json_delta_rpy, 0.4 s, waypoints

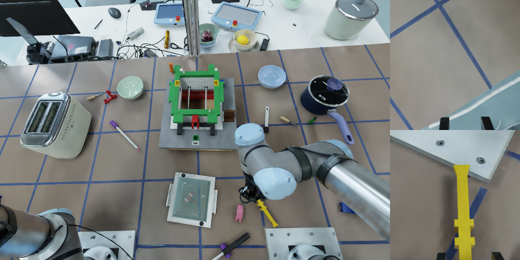R 233 -223 74, -44 -24 -87, -48 88 0, 39. L -73 758 337, -1 0 -100, -50 -86 0, 28. Camera 182 -28 795, 41 4 -91, -2 -100 -6

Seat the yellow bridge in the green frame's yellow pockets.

{"right": {"position": {"x": -31.3, "y": -17.3, "z": -37.6}, "rotation": {"roll": -0.1, "pitch": -0.1, "yaw": 0.0}}, "left": {"position": {"x": -0.2, "y": 0.0, "z": 0.0}, "rotation": {"roll": 0.0, "pitch": 0.0, "yaw": 0.1}, "grip": 0.31}}
